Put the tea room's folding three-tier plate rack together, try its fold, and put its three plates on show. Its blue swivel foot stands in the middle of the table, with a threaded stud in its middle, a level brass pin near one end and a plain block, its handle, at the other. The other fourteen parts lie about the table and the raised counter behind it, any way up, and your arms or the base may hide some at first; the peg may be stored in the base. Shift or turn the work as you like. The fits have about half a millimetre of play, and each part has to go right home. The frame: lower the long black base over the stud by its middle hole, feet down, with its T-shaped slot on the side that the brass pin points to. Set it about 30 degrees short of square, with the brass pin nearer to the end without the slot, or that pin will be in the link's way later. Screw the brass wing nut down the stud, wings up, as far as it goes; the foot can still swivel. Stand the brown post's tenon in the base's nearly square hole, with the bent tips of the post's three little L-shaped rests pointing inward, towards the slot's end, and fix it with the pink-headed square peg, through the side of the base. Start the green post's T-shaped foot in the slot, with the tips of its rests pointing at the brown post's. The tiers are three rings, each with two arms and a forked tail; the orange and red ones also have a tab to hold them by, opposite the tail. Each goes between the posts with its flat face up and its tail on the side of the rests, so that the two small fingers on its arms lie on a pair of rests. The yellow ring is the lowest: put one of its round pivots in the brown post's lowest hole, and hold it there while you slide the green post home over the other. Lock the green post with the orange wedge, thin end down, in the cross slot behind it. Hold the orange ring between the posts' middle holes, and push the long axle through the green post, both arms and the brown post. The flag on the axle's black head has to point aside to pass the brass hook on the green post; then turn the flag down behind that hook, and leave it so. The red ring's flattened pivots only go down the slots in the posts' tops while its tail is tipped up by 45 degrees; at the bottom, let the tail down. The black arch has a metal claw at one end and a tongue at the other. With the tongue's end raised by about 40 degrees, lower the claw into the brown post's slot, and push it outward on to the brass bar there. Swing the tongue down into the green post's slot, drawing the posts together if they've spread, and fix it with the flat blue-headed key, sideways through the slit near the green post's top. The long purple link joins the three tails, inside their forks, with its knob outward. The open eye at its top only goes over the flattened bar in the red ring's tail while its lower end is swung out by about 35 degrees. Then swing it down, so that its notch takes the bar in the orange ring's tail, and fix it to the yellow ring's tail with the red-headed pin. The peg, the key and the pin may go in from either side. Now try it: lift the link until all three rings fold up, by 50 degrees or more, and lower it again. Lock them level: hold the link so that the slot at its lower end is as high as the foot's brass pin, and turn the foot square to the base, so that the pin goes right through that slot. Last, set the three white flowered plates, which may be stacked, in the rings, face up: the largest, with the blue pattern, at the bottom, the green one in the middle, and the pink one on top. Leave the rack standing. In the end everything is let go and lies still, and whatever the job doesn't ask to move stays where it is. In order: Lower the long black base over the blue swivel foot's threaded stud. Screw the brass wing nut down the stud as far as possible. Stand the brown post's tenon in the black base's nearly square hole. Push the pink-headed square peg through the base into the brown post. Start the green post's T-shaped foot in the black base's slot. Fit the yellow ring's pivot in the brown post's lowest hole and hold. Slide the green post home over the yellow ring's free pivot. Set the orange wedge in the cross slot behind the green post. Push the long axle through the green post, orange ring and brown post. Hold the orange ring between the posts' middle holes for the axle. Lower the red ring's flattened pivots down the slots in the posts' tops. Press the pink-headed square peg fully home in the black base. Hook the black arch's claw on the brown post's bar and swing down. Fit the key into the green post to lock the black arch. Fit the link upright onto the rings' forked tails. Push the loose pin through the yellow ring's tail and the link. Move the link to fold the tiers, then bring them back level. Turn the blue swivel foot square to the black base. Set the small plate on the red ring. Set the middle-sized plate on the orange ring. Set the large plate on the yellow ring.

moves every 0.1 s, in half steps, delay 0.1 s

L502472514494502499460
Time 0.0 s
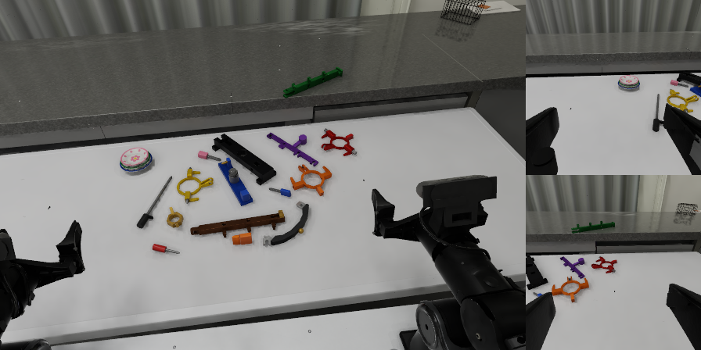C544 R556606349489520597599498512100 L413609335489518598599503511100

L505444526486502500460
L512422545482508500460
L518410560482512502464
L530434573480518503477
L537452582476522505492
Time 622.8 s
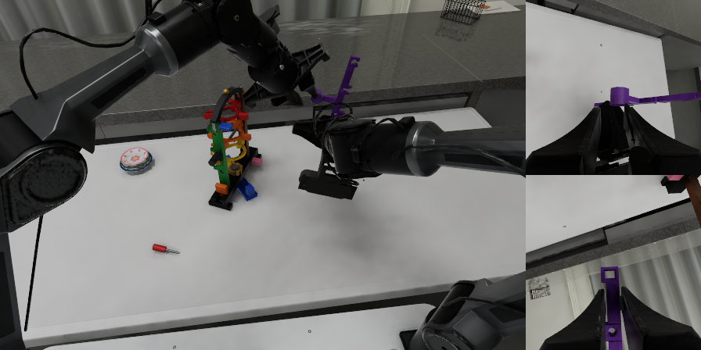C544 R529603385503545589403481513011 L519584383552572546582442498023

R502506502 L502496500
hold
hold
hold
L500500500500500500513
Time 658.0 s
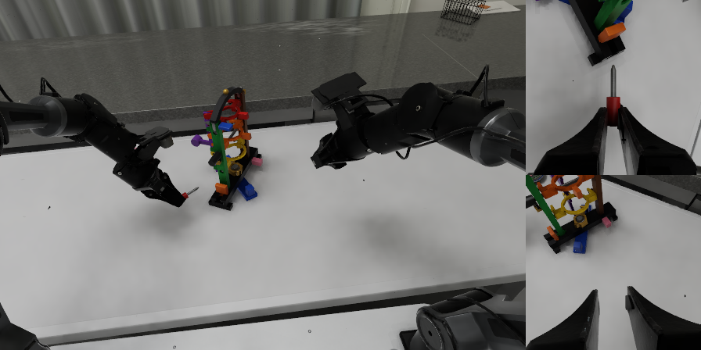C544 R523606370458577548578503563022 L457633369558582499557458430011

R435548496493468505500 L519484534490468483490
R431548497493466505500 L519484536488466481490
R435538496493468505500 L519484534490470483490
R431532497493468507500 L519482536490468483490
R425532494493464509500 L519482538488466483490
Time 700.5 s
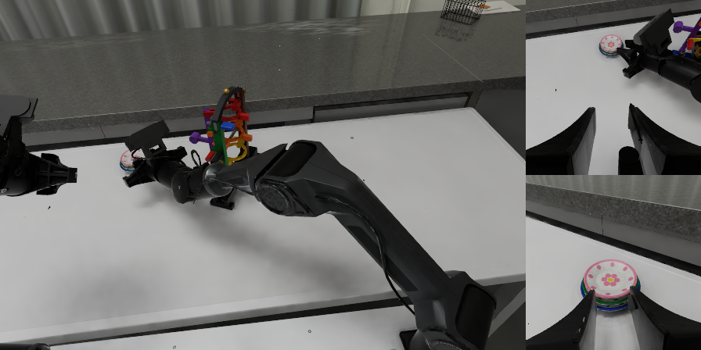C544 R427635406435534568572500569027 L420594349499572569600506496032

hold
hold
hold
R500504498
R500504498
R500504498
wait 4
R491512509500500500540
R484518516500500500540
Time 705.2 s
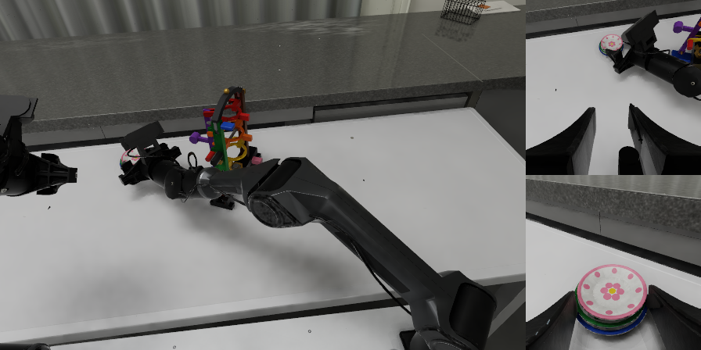C544 R422639412436535568573500568062 L420594349499572569600506496032

R499444432496492501500
R500460421496490501500
R507472414496490501500
R511480414496490501500
R513484412498488502500
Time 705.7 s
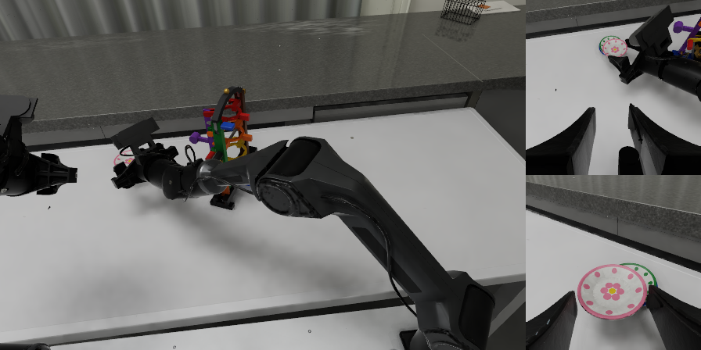C544 R425631396433540562569503572062 L420594349499572569600506496032

R514488409497486504500
R518492407497486504500
R512494434499490504500
R516490435499488504500
R523488430497486506500
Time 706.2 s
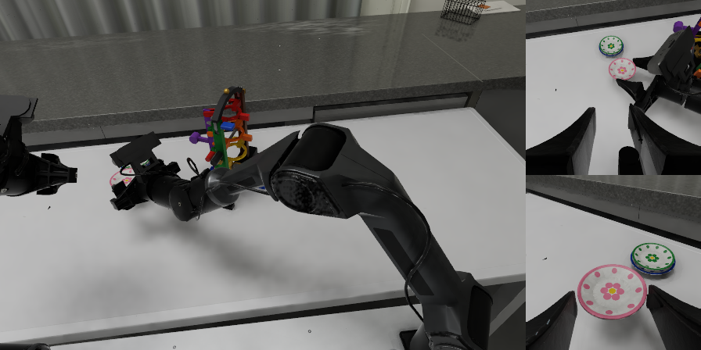C544 R428629381428542555563506578062 L420594349499572569600506496032

R530488418495484507500
R520490439497486506500
R527484440497486506500
R538480439495484509500
R539480443495484509500
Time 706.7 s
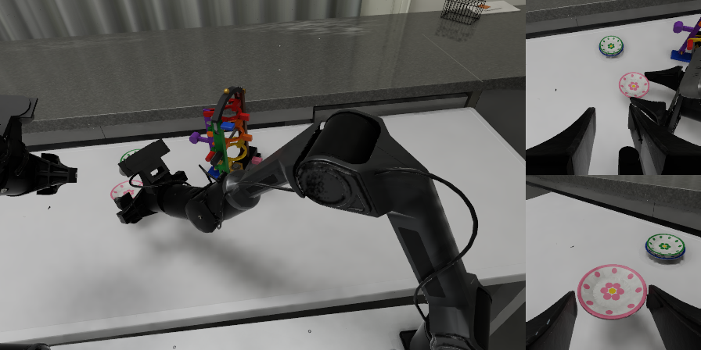C544 R434626370423542548556510582062 L420594349499572569600506496032

R545468446495482511500
R556460452496480513500
R566450467498482512500
R570446477500484514500
R571442491504486512500
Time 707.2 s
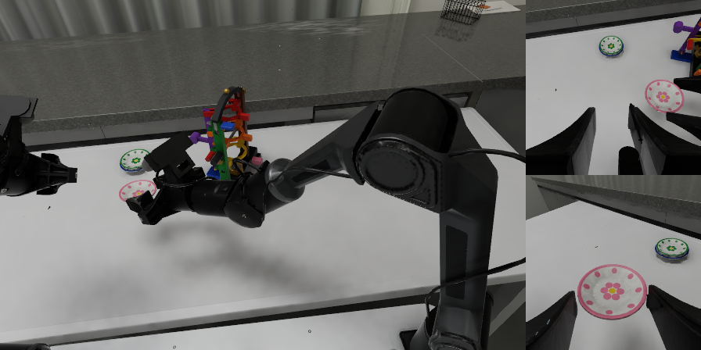C544 R445614361415536537545515588062 L420594349499572569600506496032

R573442501506488511500
R574442515509492509500
R578444522511494507500
R578452528512498502500
R577460530512500500500
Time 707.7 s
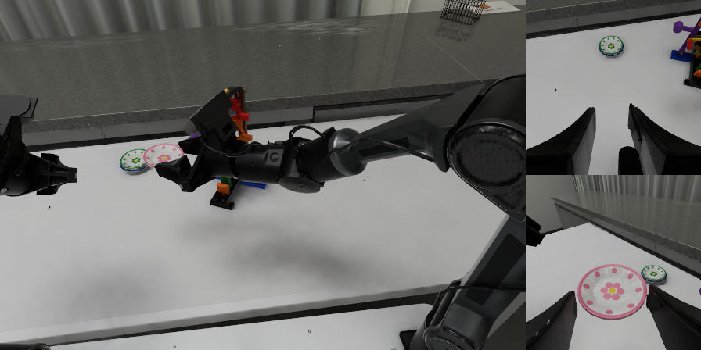C544 R462596364410526535538508592062 L420594349499572569600506496032

R572476529510500497500
R570488529507500495500
R543510521
R544518525495502495500
R553520535495504493500
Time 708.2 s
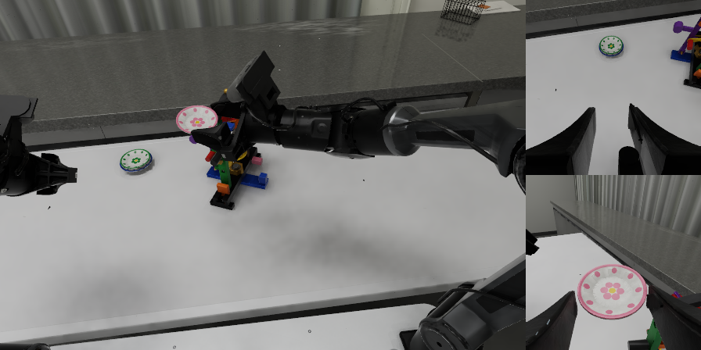C544 R476583368410521538537492593061 L420594349499572569600506496032

R543524533491504495500
R541528539489504493500
R547530548489502493500
R553534564487502494500
R551542570483500494500
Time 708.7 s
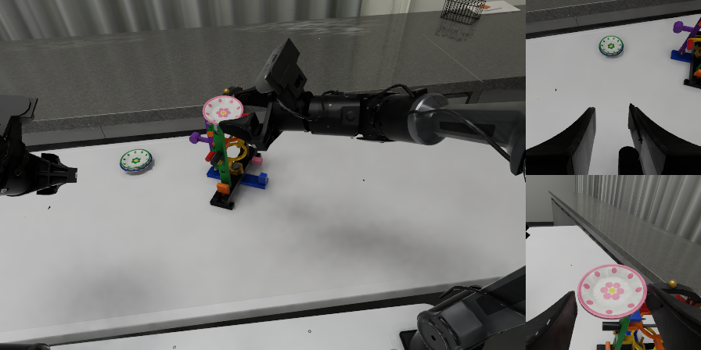C544 R487582373411524538535484592061 L420594349499572569600506496032

R550558576475500497500
R549570582469500498500
R533562566470502502500
R530558559470504504500
R530556557471504506500
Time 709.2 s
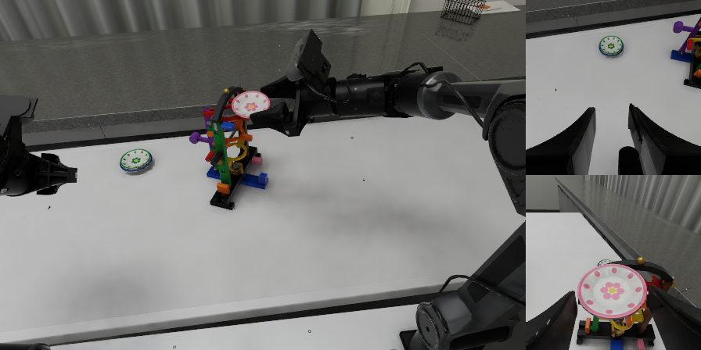C544 R497586382410531531528485595061 L420594349499572569600506496032

R532554556473506508500
R527552555473506508500
R516544544477508509500
R499536540479510509500
R487532536481510511500
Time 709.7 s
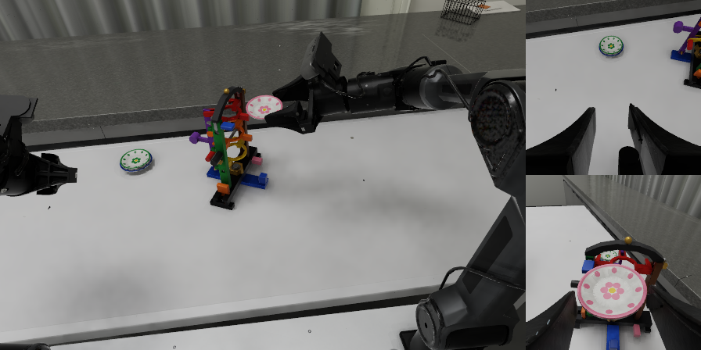C544 R502591387410535526524490597061 L420594349499572569600506496032

R481530537481512511500
R479532537481512511500
R479532539481512511500
R479530541481514511500
R481530541481514511500
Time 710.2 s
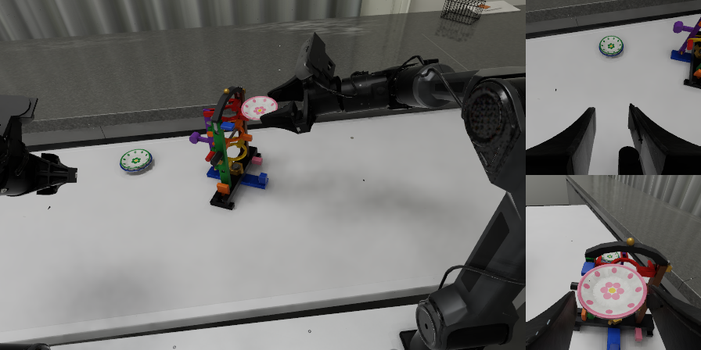C544 R500591388410535524522490597061 L420594349499572569600506496032

R485528538481516511500
R491528538481516511500
R493528537481516511500
R494528535481516511500
R494528535481514511500
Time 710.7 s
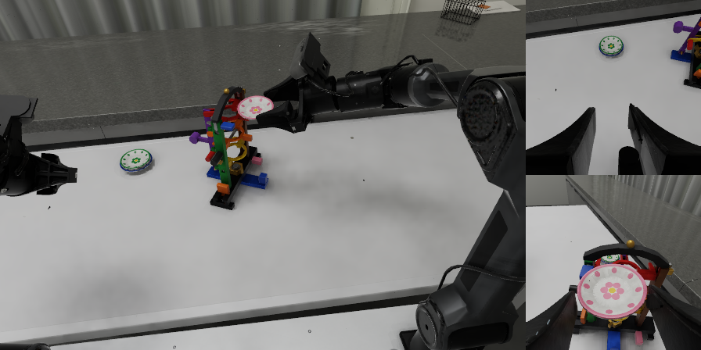C544 R498591388410535525523491597061 L420594349499572569600506496032

R494528535481514511500
R496522529485512508500
R498510518491510507500
R499500508495506505500
hold
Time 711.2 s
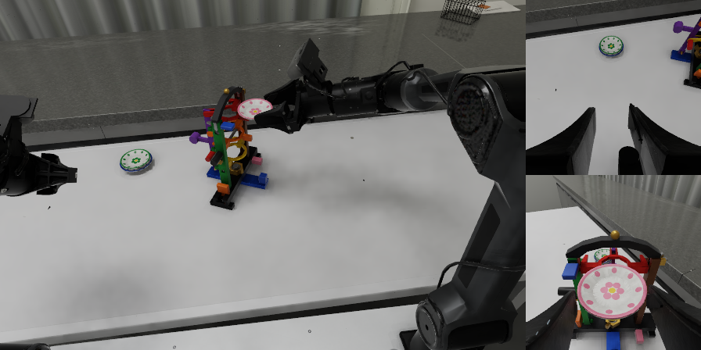C544 R498595393410534528530499595061 L420594349499572569600506496032

R499502496
R499504496
R499504496
hold
hold
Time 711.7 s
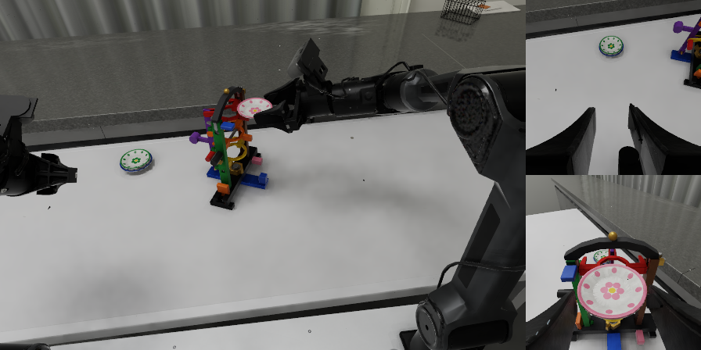C544 R498595393410534528530500595061 L420594349499572569600506496032

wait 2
R487500506
R475502511
R466502519
R465498525
R476492519
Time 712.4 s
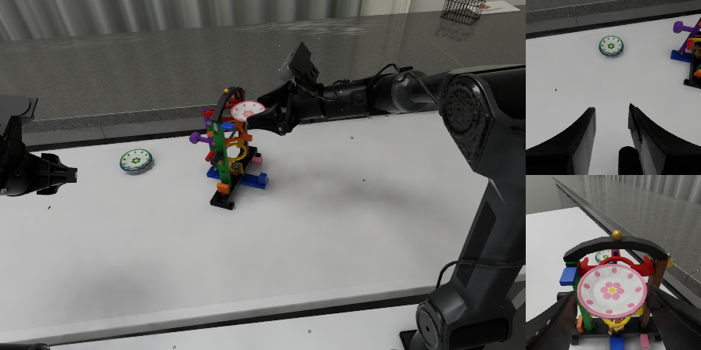C544 R494597393410534527529501596061 L420594349499572569600506496032

R480492517
R480492515
R478492515
R485492512
R487492512
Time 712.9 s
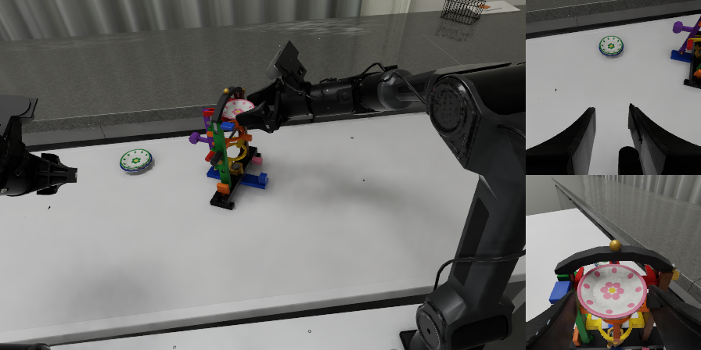C544 R489597396410534527529501596061 L420594349499572569600506496032

R487492512
R483492512
R483492512
R485492512
R493492509
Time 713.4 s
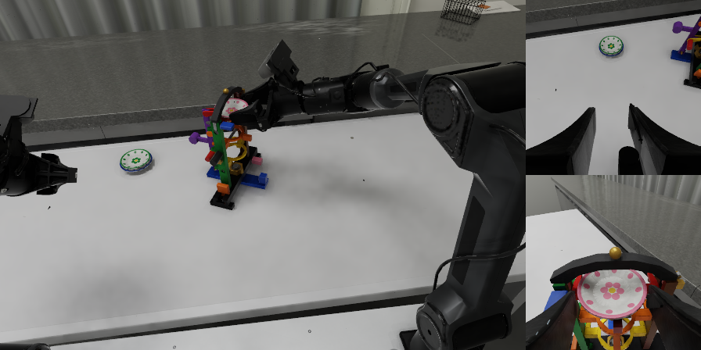C544 R486597397410534527529501596061 L420594349499572569600506496032

R497492508
R499492506
R499492506
R501492506
R501492506
R501494504
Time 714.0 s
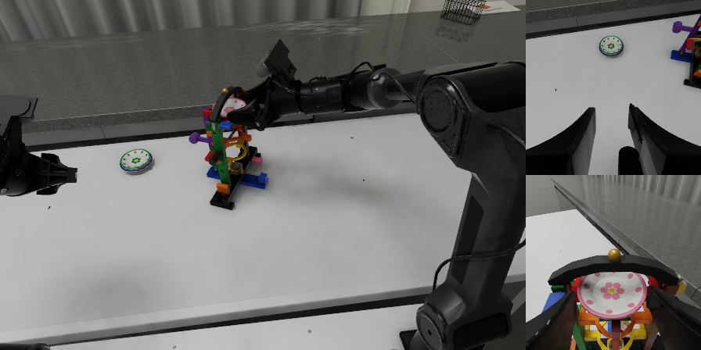C544 R485597397410534528530501595061 L420594349499572569600506496032

R500494502
R500494500
R500496500
hold
hold
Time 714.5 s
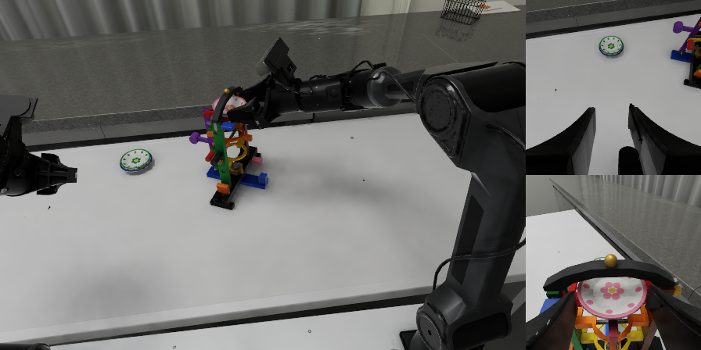C544 R485596398410534528530500595061 L420594349499572569600506496032

hold
R498502500
R498504500
R498508500
R496512501
R498510500
R498508500
R500504500
R500504500
R500504500
R500504500
R500506500
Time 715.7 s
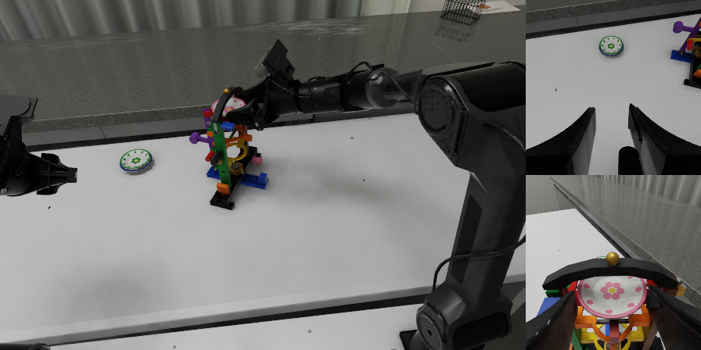C544 R485597398410534528530500595061 L420594349499572569600506496032

R500506500
R500506500
hold
hold
hold
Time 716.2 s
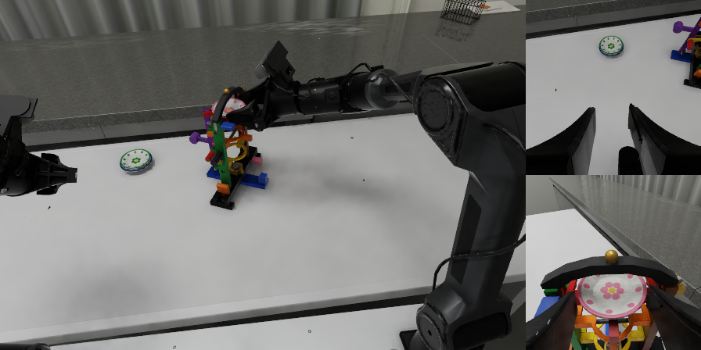C544 R485598398410534528530500595061 L420594349499572569600506496032

hold
R500500500500500502514
R500500500500500502506
hold
hold
hold
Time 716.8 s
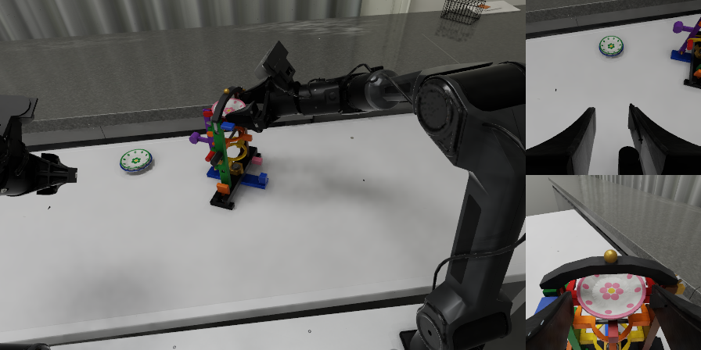C544 R485598398410533529530500595067 L420594349499572569600506496032

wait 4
R516498496
R531496492
R543492486
R553486485
R538472467508502497500
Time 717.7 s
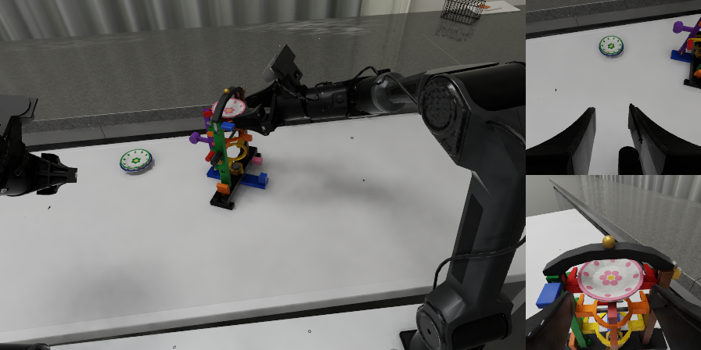C544 R490599397410533528531503595067 L420594349499572569600506496032

R524466451509502495500
R500460441511504493500
R487462443513508490500
R479466444511510491500
R479470446509510493500
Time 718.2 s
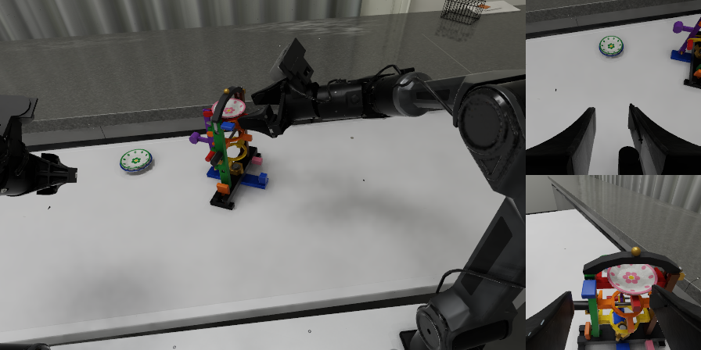C544 R491592387412534532532495595067 L420594349499572569600506496032

R478472454508512497500
R477476461506512501500
R474482467502512504500
R470488474501512506500
R469494480499510506500
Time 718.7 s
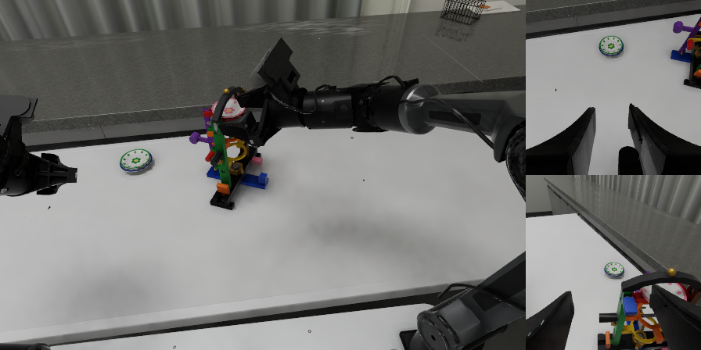C544 R485586375413532537537491593067 L420594349499572569600506496032

R470500484499508506500
R468506486497506506500
R466508488495506507500
R464514489493506505500
R460524489492506503500
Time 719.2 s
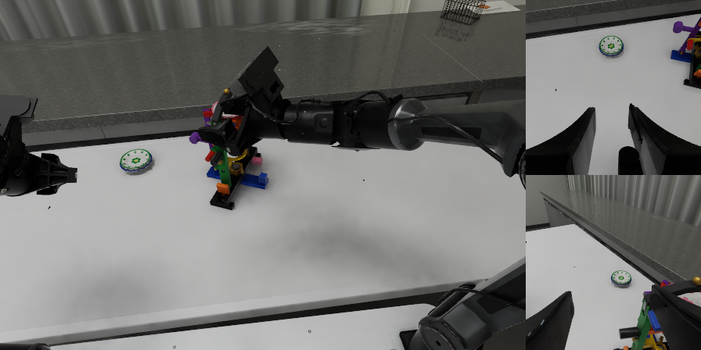C544 R478585371413527541542497591067 L420594349499572569600506496032

R458536489490504499500
R456544488490504499500
R456548486488504498500
R456552484488502498500
R456556484489502495500
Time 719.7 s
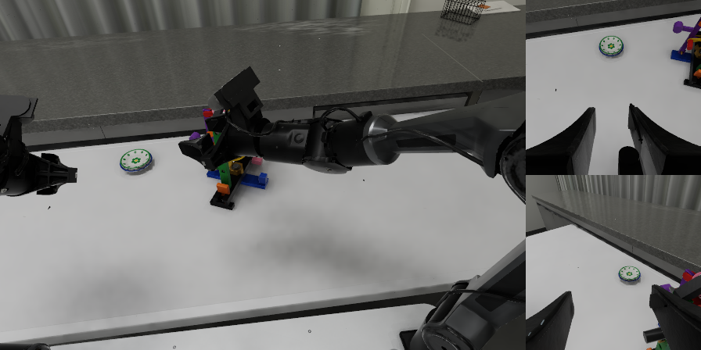C544 R469593368415530544548508587067 L420594349499572569600506496032

R453560480489502493500
R453564478489502491500
R453568476491502491500
R451568478493502489500
R449564480494502489500
